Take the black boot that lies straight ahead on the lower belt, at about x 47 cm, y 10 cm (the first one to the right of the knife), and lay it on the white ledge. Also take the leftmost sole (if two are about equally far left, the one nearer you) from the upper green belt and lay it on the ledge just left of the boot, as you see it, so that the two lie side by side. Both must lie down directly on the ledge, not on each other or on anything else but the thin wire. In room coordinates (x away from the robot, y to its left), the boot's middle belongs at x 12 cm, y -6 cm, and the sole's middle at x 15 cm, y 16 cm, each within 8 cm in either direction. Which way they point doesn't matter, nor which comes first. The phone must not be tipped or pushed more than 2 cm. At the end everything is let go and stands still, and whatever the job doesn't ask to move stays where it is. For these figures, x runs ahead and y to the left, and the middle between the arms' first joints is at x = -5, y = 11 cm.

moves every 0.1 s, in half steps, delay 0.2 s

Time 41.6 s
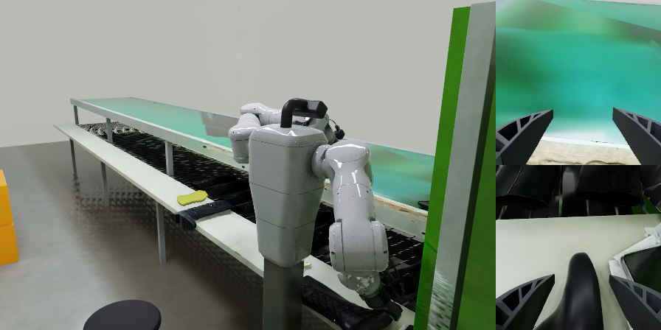C514 R608691512552579532553500415057e556591432 L598596617560566545564495424080e506552645

R502500499499500498460 L509492504507492500500
R501500497500500500460 L508494502507492500500
R501500497500500500460 L508498502505492501500e526448478
L506496503505492501500e521450476
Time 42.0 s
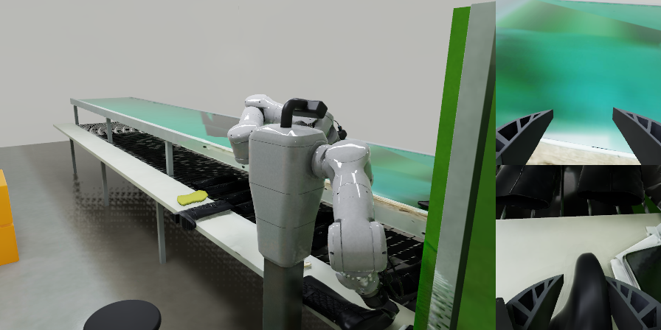C514 R608691512552579532553500415044e556592432 L600596618556565551569498428080e511544643

L505492501504496500500
hold
hold
hold
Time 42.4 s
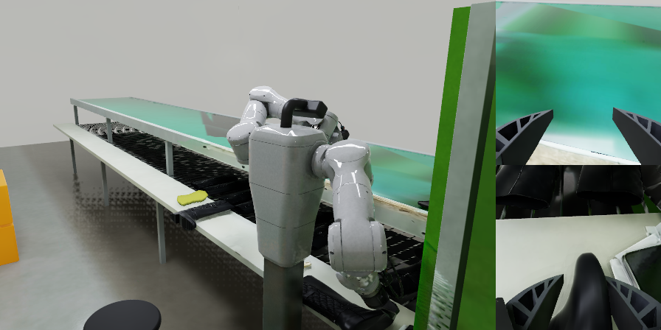C514 R608691512552579532553500415044e556591432 L601595618553564555572500431080e514537639

hold
R505500501 L493500511
R508498505 L488500523500496500500
R511498507 L487498529500494500500e474476495
R512496509 L487498526502494499500e472466488
R512494509 L491492524
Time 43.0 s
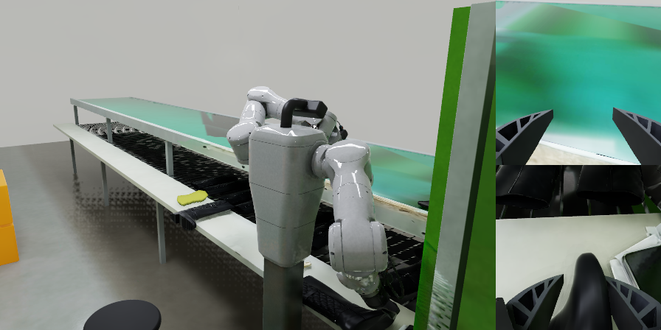C514 R608691512552580532553499415043e556592432 L599596621552565556573500432080e512536640

R512496509 L489496520500498500500
R513496511 L486498524499496498500e472478491
R516494511 L486498527499494498500e471468487
R517494513 L487492529
